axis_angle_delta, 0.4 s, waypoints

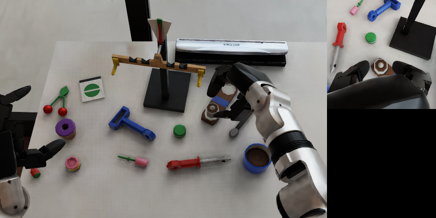R 386 -114 47, -11 63 -77, 99 17 0, 40, tips -14 54 127, -15 102 124, -48 37 56. L 314 196 145, 58 -81 -4, 57 37 73, 96, tips 34 31 120, 33 143 126, 51 43 48. Camera -3 -26 708, 50 2 -87, -2 -100 -4

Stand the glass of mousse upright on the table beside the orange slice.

right position: -0.2 0.5 -1.6; rotation: -0.38 0.50 0.78 0.2; gripper: 3.7; thumb: 0.0 0.0 0.0; index: 0.0 0.0 0.0
